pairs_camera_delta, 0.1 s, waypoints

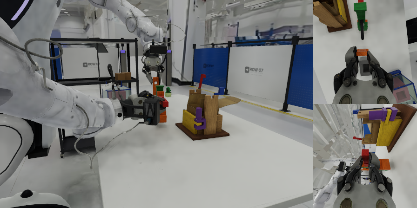R 17 -4 667, 86 -16 49, 0 96 30, 18. L -3 -93 859, 3 92 -39, -99 -1 -11, 23. Camera 267, 0 -97 -24

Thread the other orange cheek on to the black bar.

R: position x=+0 y=+1 z=+1 rotation rx=-0.7 ry=+0.3 rz=+0.1 grip=-18 | L: position x=+0 y=+39 z=-1 rotation rx=-0.1 ry=+0.0 rz=+0.4 grip=-23
